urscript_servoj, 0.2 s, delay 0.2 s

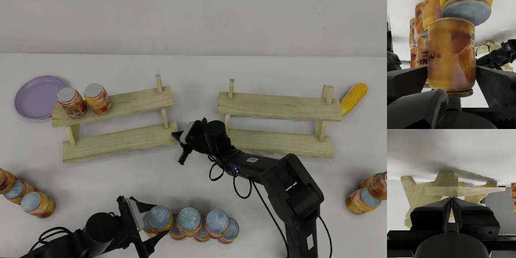R joints 35 120 64 32 -25 -13, 410 64 53, 43 83 -36, -89 46 -2, 0. L joints -60 33 29 -28 1 1, 119 81 152, 40 -75 -53, 88 47 0, 64. Camera -10 -17 892, 47 2 -88, 2 -100 -1
servoj([0.6054, 2.0880, 1.1203, 0.5631, -0.4442, -0.2349]) # right
rq_move(255) # right
servoj([-1.0521, 0.5673, 0.5121, -0.4911, 0.0198, 0.0197]) # left
rq_move(69) # left

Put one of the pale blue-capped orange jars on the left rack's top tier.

servoj([0.6068, 2.0926, 1.1125, 0.5399, -0.4323, -0.2341]) # right
servoj([-0.7900, 0.6407, 0.6894, -0.5640, 0.0095, 0.0131]) # left
rq_move(127) # left
